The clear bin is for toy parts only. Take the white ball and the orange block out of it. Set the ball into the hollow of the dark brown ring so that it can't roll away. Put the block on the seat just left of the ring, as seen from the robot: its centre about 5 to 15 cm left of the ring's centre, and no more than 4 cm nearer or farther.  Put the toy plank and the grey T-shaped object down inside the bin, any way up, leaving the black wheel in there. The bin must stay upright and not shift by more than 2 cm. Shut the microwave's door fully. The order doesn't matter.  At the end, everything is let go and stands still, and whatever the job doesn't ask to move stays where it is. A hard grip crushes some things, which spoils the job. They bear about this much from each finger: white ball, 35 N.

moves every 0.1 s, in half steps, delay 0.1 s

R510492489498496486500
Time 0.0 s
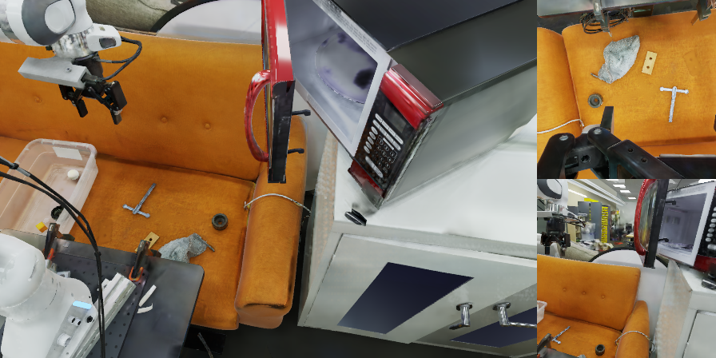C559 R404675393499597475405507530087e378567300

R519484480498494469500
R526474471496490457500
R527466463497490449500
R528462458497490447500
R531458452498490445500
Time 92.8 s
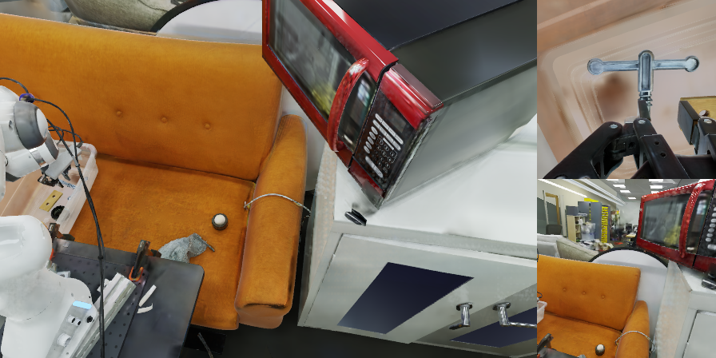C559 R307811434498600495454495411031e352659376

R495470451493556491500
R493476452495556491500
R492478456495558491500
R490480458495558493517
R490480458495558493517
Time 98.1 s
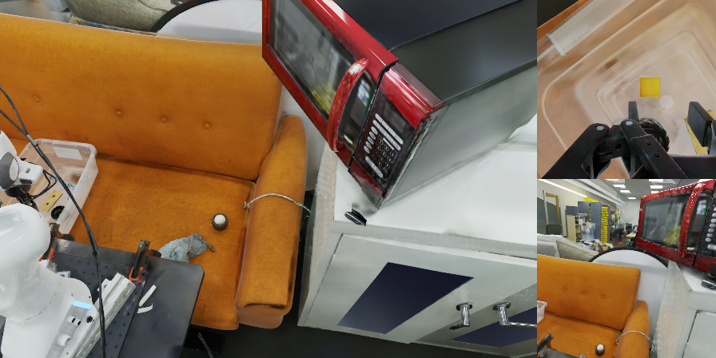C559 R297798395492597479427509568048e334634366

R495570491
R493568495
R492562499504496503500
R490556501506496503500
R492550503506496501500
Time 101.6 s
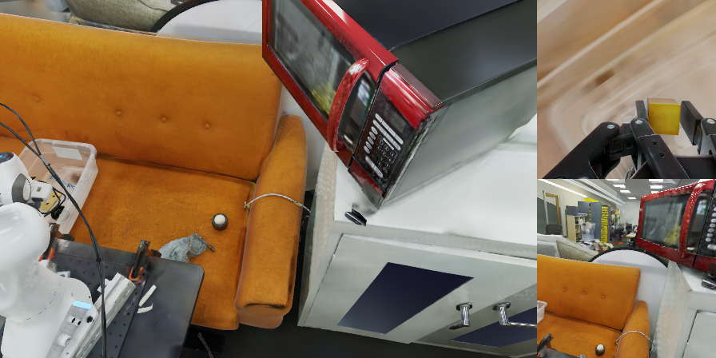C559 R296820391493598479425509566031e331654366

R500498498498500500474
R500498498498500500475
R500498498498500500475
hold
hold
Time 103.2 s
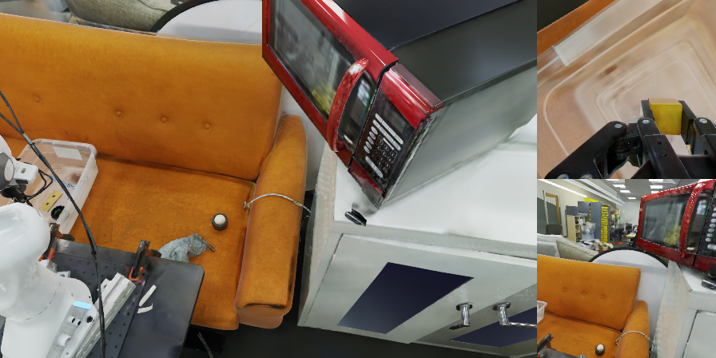C559 R296793394492597479425508565026e334630365

R607398487500488500490
R609424487500488500490
R607442487500486502490
R606458491502486502490
R604468496502486502490
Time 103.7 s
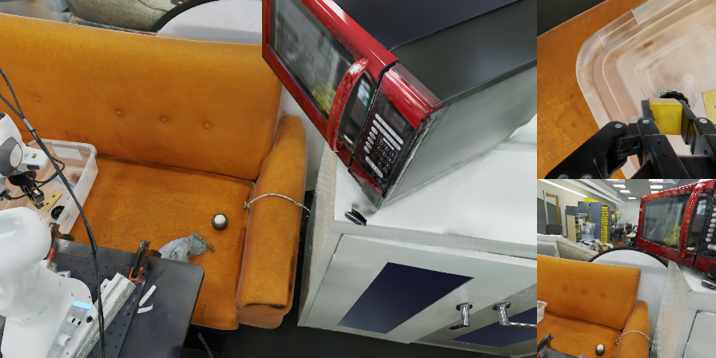C559 R314778394493597478421508561026e344613364

R603478500504486501490
R600484504506484501490
R600492506506484501490
R600496508508484501490
R602502510508484503490
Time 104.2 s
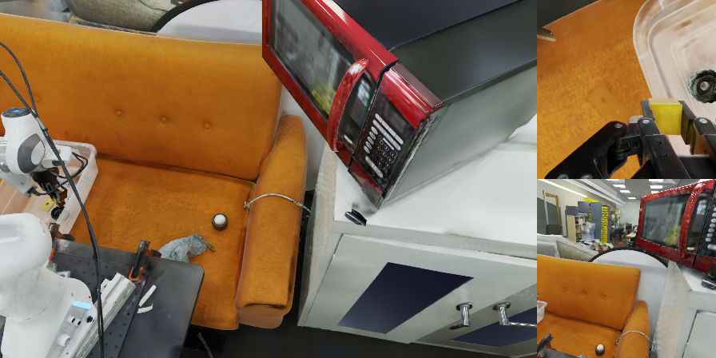C559 R334776394493597476416508554026e355609367

R600506510508484503490
R600510510508484501490
R597514512508484501490
R595520511508482501490
R593526513508482501490
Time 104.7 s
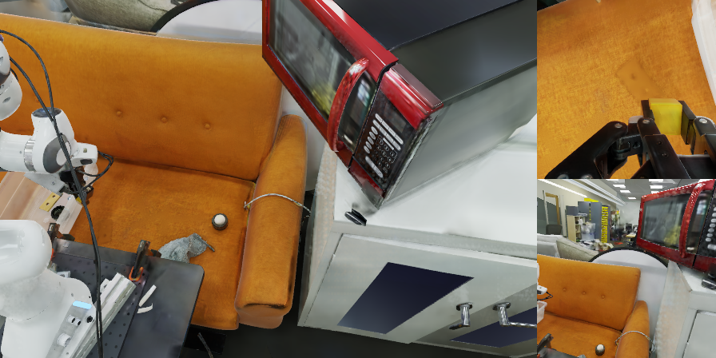C559 R351777395493597476413506549026e365609369

R593534513508484501490
R593538513508484501490
R591542515508484503490
R591544517508484503490
R590544521508484503490
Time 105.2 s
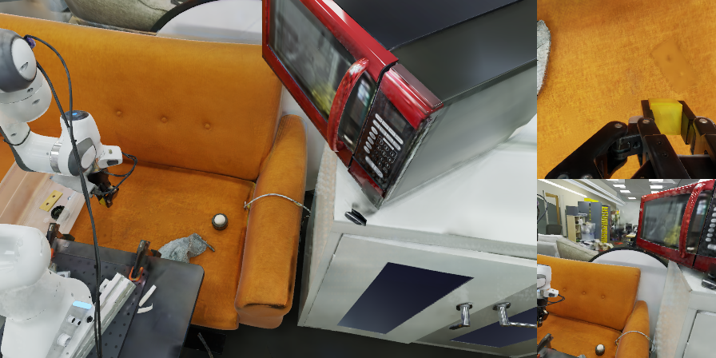C559 R371781395494597476409504541026e375612372

R590546523508484501490
R587548525508484501490
R587550525508482501490
R587552525508482503490
R588554523508484503490
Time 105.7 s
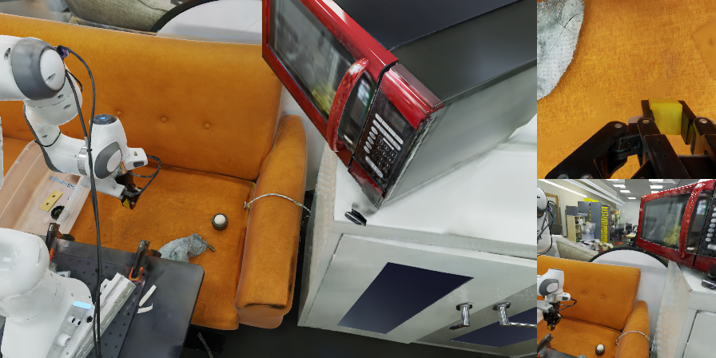C559 R386786397495597476406503534026e384617374

R590556523508484503490
R590556523508484501490
R588558523508484501490
R586560522508484501490
R584564522506484501490
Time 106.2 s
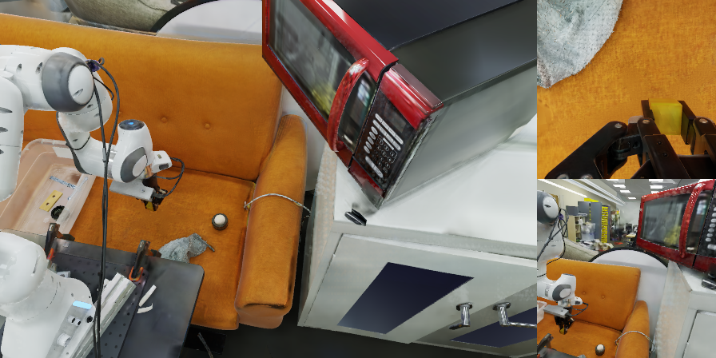C559 R403793398495597477404501527026e395624375

R584566522506486501490
R582570522506488501490
R580572519504490503490
R578576519504492503490
R574578519502494500490
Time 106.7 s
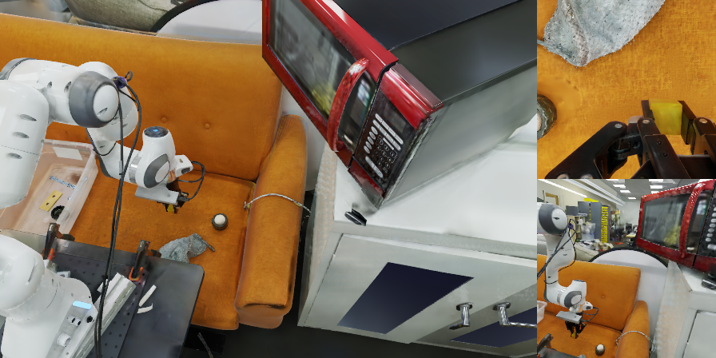C559 R420803400495597478402500522026e404634375

R552564515
R542564516
R532562515
R530560514
R527552512
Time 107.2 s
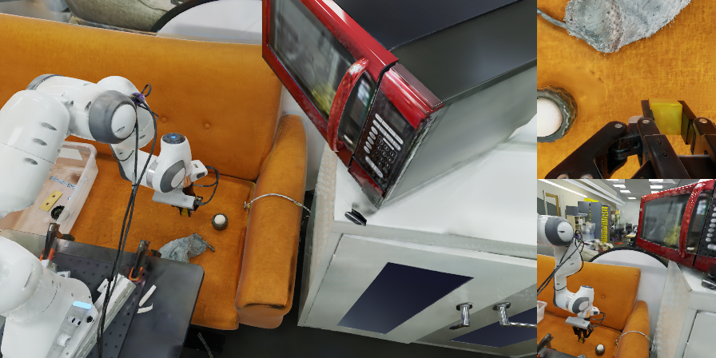C559 R428812401495597478402500522026e409644375

R521550509
R517546508
R513542508
R511538508
R509536507
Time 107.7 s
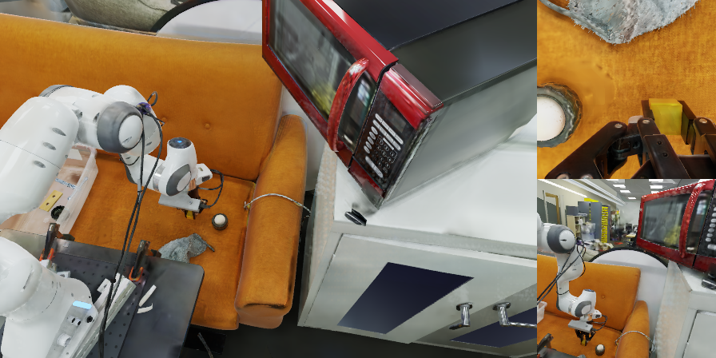C559 R431818402495597478402500521026e411650374

R509536505
R509536505
R507530505
R507524505
R505518505e520520491
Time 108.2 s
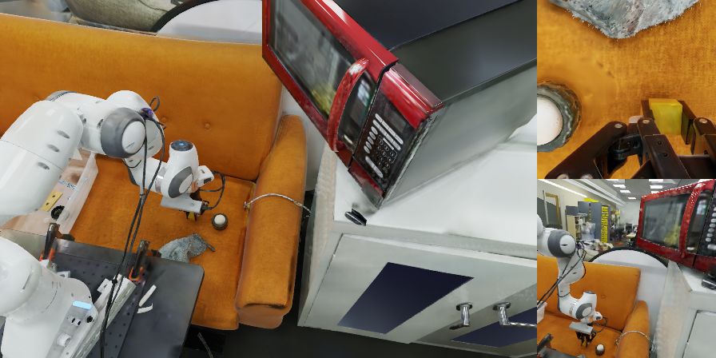C559 R432821402495597478402500521026e411654374

R506516503
R504514503
R499514504
R495512505
R495510505
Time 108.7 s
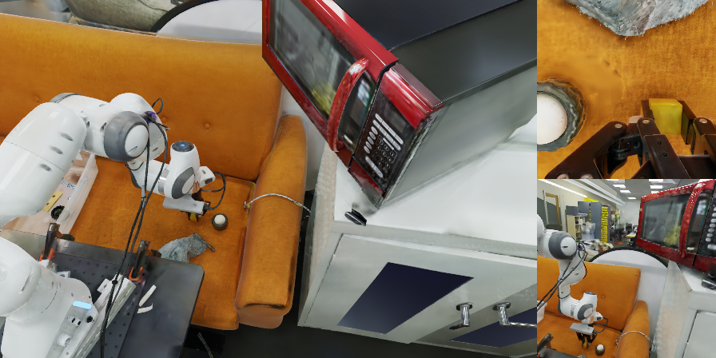C559 R433822402496597478402500519026e413655373

R497506506
R497502504
hold
hold
hold
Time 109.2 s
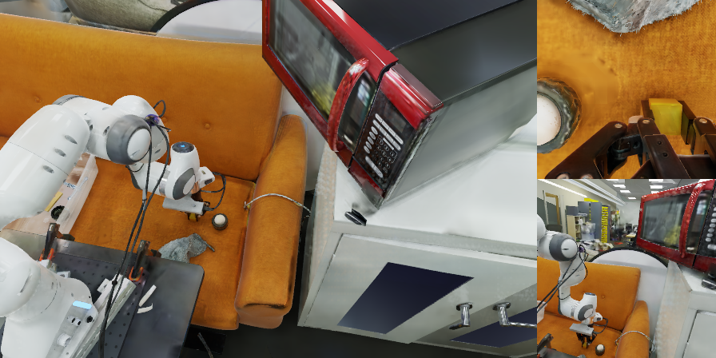C559 R432823403496598479402500520026e414656373

hold
hold
R502500500502500500520
R502500500502500500520
R500500498502500500520
R500500498500500500512
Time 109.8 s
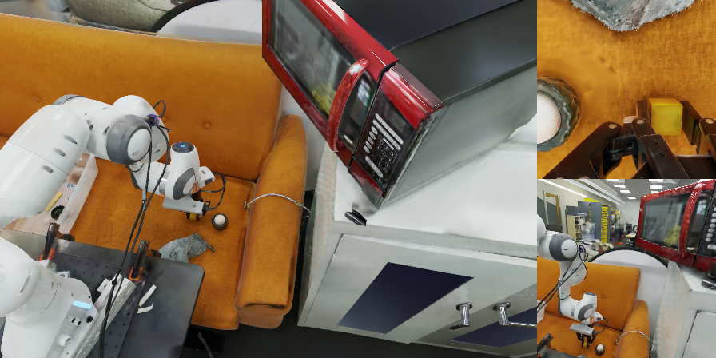C559 R432823403496598479402500520038e414656373

hold
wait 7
R500474498
R500450500
R500410500
R500374500
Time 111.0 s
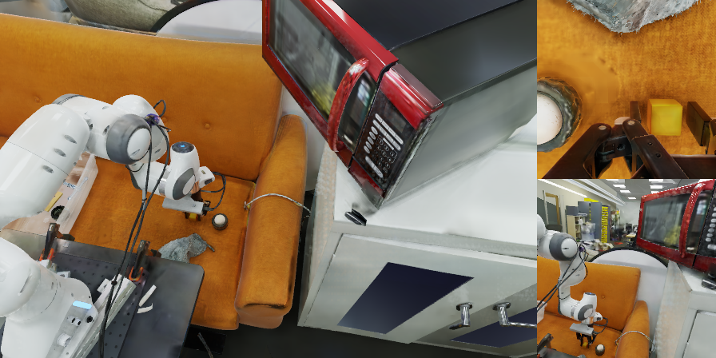C559 R432822403496598479402500520046e414653373

R498348498
R497334492
R494348485
R491366479
R489406476495498503500
